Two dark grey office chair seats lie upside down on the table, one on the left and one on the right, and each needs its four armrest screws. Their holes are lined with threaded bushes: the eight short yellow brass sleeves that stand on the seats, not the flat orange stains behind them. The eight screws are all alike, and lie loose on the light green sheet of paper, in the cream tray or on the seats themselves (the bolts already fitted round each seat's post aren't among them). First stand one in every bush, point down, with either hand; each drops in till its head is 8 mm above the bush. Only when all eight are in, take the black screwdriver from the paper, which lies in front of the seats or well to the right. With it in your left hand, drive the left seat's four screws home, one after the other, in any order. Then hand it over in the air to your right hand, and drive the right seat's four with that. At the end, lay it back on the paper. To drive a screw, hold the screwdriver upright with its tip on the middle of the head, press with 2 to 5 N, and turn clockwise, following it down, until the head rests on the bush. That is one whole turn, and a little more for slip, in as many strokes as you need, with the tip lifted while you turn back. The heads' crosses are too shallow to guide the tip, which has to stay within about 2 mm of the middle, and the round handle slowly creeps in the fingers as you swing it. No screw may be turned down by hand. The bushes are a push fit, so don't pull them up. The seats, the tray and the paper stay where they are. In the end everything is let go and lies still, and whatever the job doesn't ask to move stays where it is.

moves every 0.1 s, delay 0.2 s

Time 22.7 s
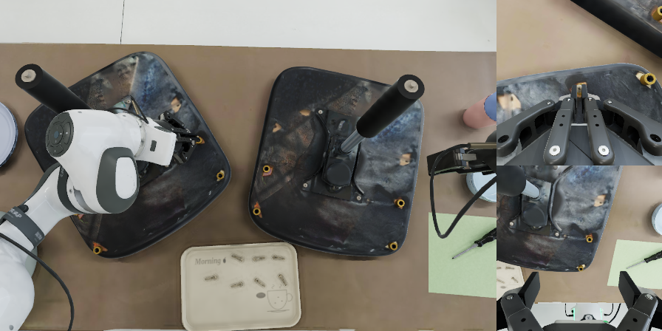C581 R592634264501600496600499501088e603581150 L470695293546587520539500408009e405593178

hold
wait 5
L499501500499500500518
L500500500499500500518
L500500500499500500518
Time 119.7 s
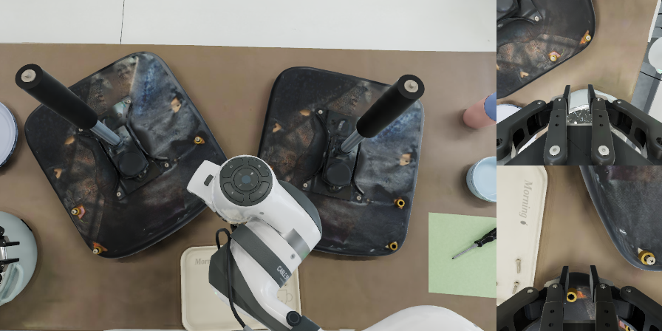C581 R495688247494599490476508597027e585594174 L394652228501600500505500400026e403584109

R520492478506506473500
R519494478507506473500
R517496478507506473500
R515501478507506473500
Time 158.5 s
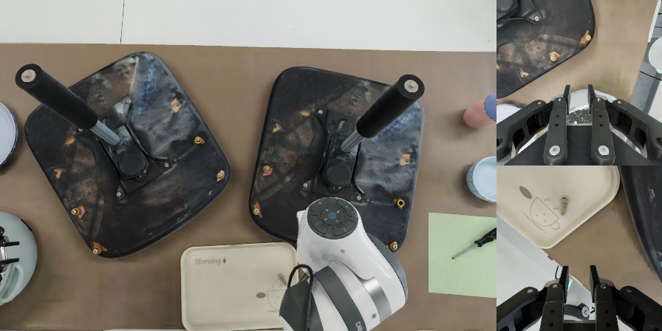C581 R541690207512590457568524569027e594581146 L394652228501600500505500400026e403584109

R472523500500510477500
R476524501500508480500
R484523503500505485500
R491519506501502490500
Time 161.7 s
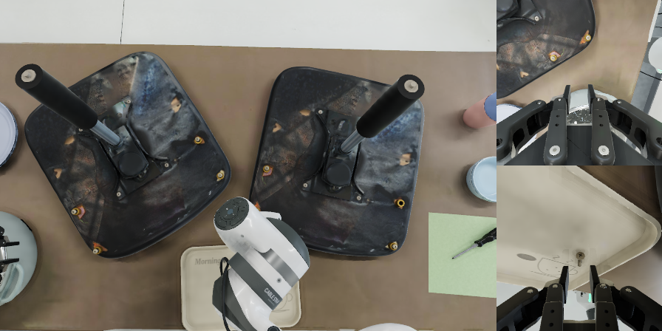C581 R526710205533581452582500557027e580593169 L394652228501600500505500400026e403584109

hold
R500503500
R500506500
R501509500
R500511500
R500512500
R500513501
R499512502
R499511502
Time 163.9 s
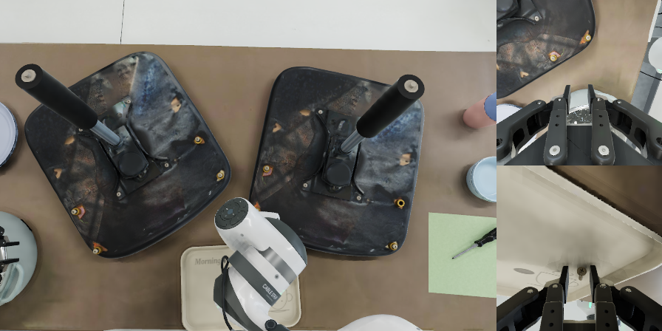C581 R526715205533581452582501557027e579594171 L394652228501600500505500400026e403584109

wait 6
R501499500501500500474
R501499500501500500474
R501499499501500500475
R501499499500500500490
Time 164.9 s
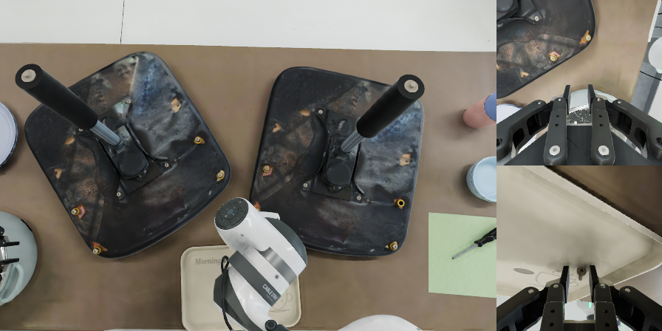C581 R526715205533582452582500557018e579594171 L394652228501600500505500400026e403584109

R501499499500500500491
R500499499500500500491
R501488500500500500491
R501477501
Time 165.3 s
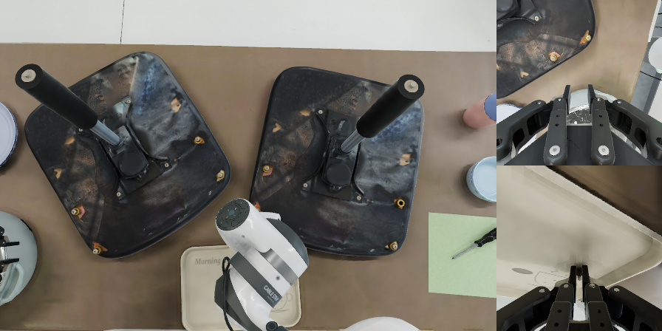C581 R526715205533582453582500557009e579594170 L394652228501600500505500400026e403584109

R509457506499499502491
R516439510499498503491
R526433517498495510491
R532434521497492517491
R536446522496491522491
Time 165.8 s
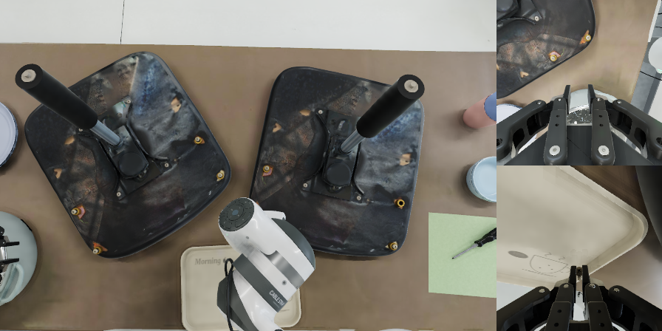C581 R529707207533583455581499558009e582591166 L394652228501600500505500400026e403584109

R537458518495490525491
R525473508496493518491
R521481507497492519491
R517484509498491521491
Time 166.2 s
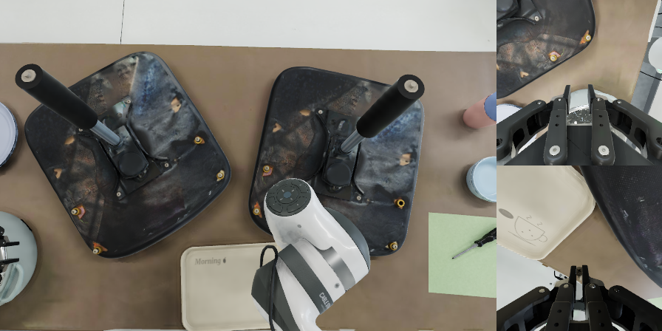C581 R541691215522587457574514566009e590585156 L394652228501600500505500400026e403584109

R520485513499489524491
R524483517500489526491
R526483518501488527491
R525484518502488527491
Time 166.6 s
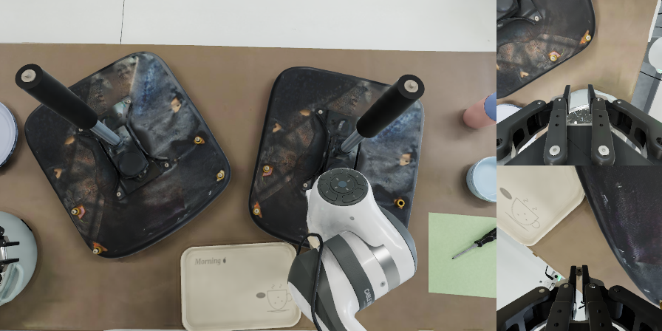C581 R549688219510590457564527572009e595582150 L394652228501600500505500400026e403584109

R524485517503488526491
R522487517504488526491
R521488518505488526491
R521489519506488526491
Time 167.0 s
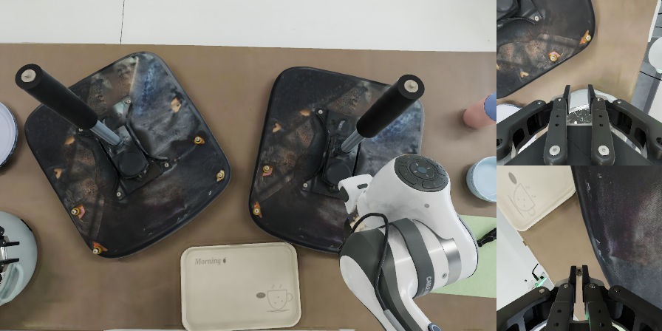C581 R559685225493591459546539580009e599581146 L394652228501600500505500400026e403584109

R521489519507488526491
R521489520507488526491
R521490521508488525491
R521490522509488525491
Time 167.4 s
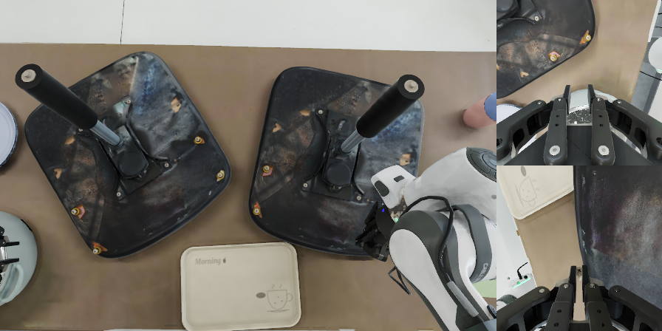C581 R568683230477590463526543587009e602580144 L394652228501600500505500400026e403584109

R521492522509488525491
R521493523509488525491
R522495525509488525491
R522496526509488525491
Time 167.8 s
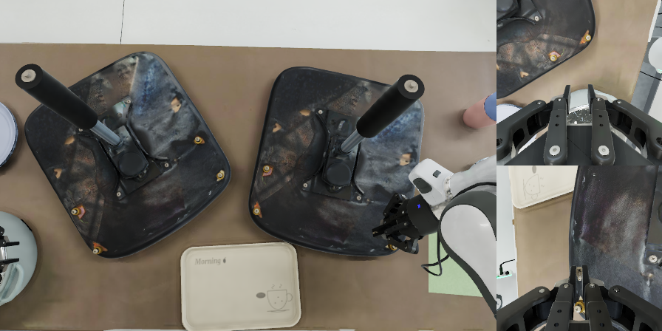C581 R578682235461586468506537593009e605580145 L394652228501600500505500400026e403584109

R522497528509488525491
R523496531510488525491
R524496534511488525491
R526496536511488525491
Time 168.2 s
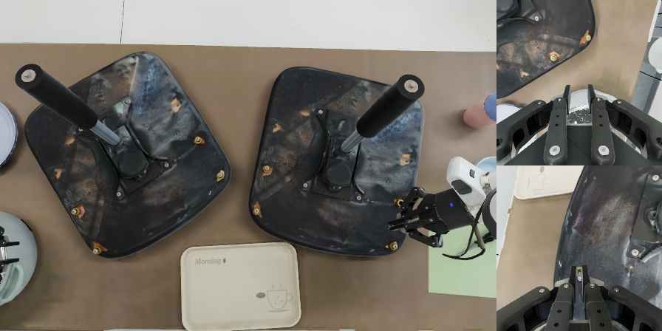C581 R587683239447580473489525596009e608581148 L394652228501600500505500400026e403584109

R525498535510489523491
R523499534509491520491
R514498528506493515491
R510500526504495511491
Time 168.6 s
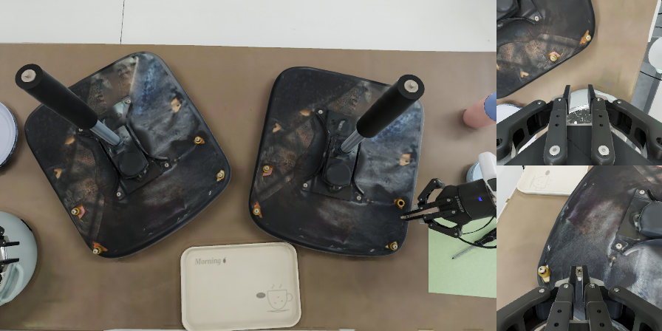C581 R596683245434571476476510597009e611583156 L394652228501600500505500400026e403584109

R507500523503496509491
R504498521502496508491
R501499517502497507491
R499501515501498507491
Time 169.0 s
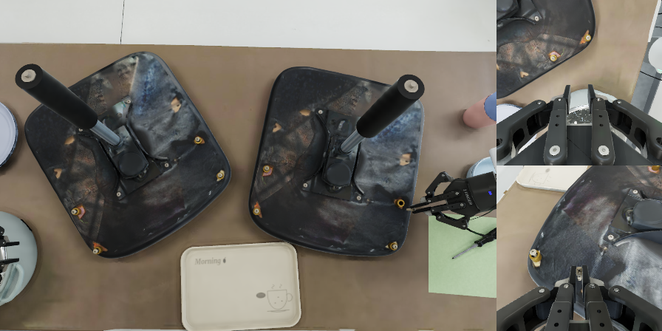C581 R601686249430568477472504596009e613586163 L394652228501600500505500400026e403584109

R498502514501498506491
R498503513501498506491
R498503514501499506491
R498504514501499506491
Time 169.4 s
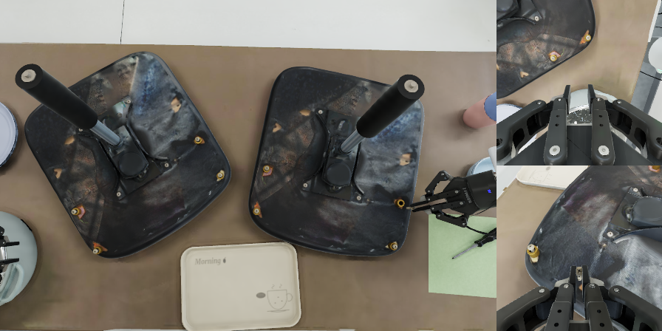C581 R601688249429567476471503596009e613587165 L394652228501600500505500400026e403584109

R498503514501499505491
R498503515501499505491
R497501515501499505491
R497500515502500505491
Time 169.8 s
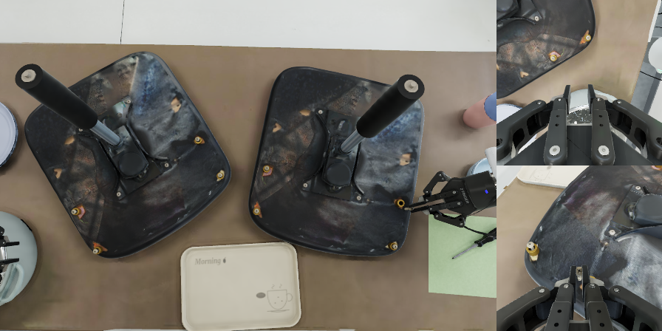C581 R601690249429566475470503595009e614587166 L394652228501600500505500400026e403584109

R498499516502500505491
R498498516502500504491
R498498515502500504491
R498498515502499504491
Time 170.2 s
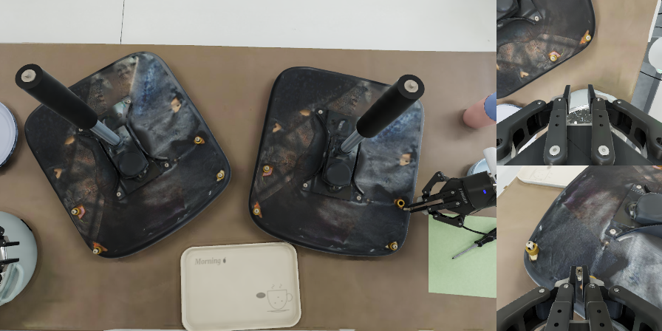C581 R601691249429566475470503595009e614588167 L394652228501600500505500400026e403584109

R499499514501499504491
R499499510500499503491
R498499505
R498498501
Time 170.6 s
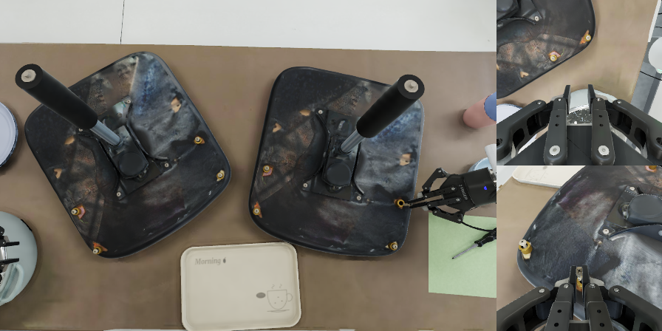C581 R601691252427565477470501596009e614589169 L394652228501600500505500400026e403584109

R498496498
R499496497
R499497497
R500498497
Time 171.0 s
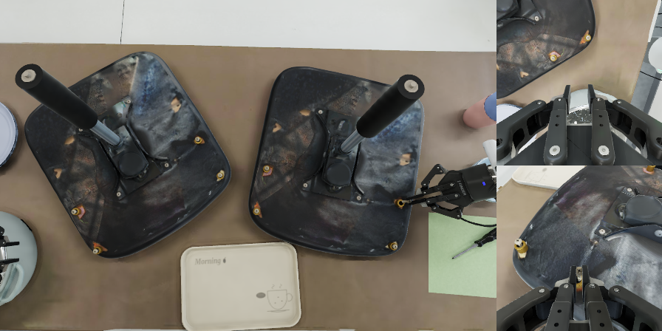C581 R601691253426563476469501595009e615590171 L394652228501600500505500400026e403584109

R500498497
R500498497
R500498498
R500498498
R499498498
R499498498
R499499497
R499500497
R499501497
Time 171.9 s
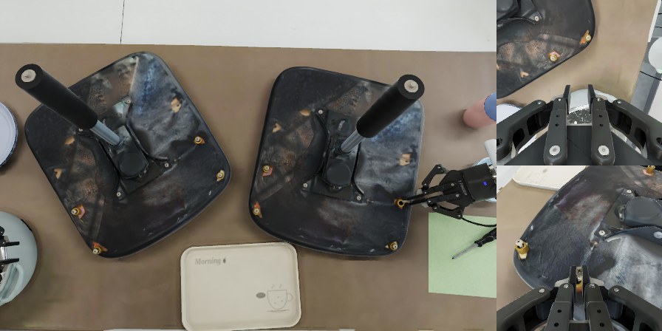C581 R601690253426563476469501595009e615590171 L394652228501600500505500400026e403584109

R500501497
R500501498
hold
hold
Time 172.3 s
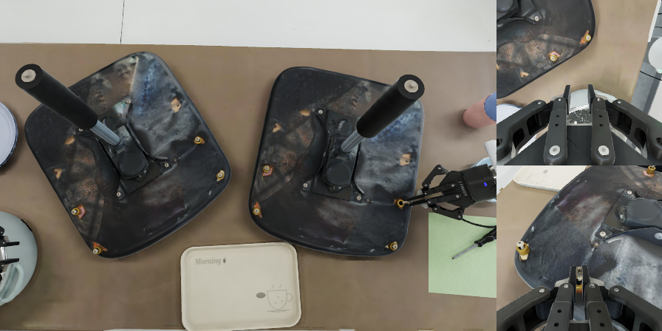C581 R601690253426563476469501595009e615590170 L394652228501600500505500400026e403584109

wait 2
R501501501
R501502501
R501504501
R501505501
R501506501
R501507501
R501507502
R501507502
R501506502
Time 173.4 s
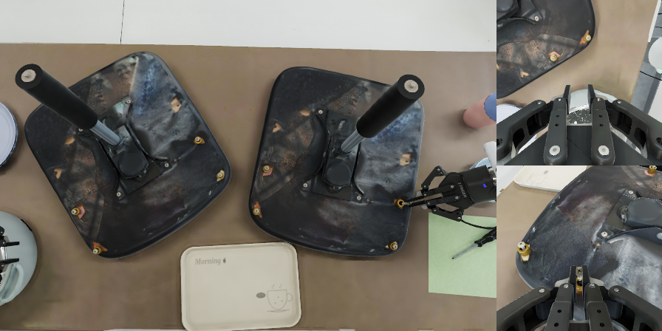C581 R600690252426563475470501595009e615590170 L394652228501600500505500400026e403584109

R501506502
R501506503
R501506503
R501506503
R501505502
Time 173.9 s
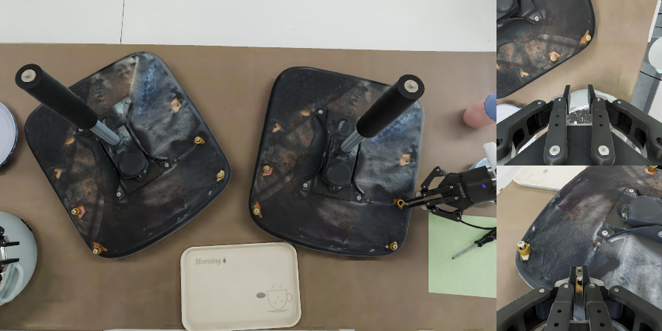C581 R601691252426563476470502595009e615590170 L394652228501600500505500400026e403584109

R500505502
R500505502
R500505502
R500505502
R500505501
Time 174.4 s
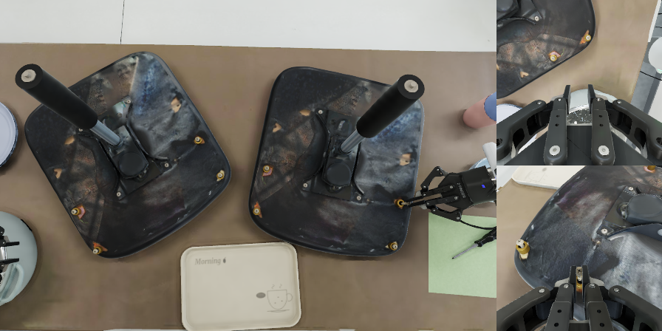C581 R601692252426563476470501596009e615590170 L394652228501600500505500400026e403584109

R500504502
R500503502
R500502502
R500502502
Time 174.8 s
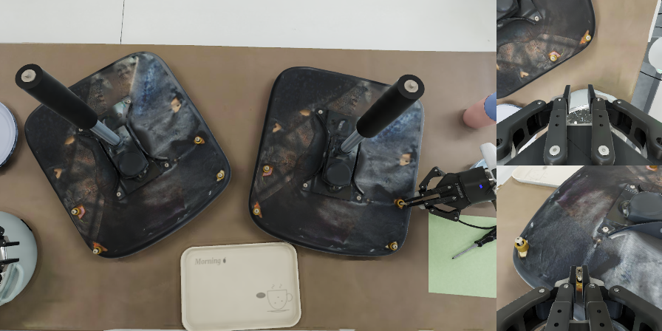C581 R601693252426563476470501595009e615590171 L394652228501600500505500400026e403584109

R500503502
R500504502
R500505501
R500504501
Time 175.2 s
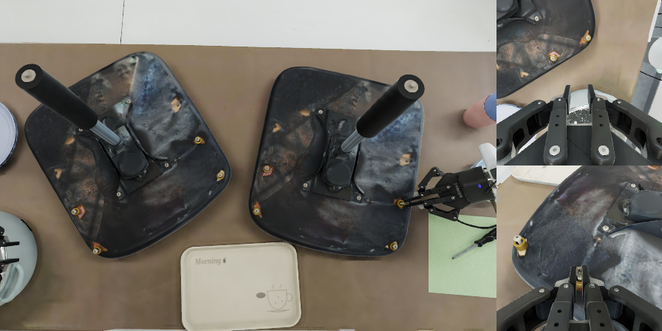C581 R601694252427563476469501595009e615590171 L394652228501600500505500400026e403584109

R500502501
hold
hold
hold
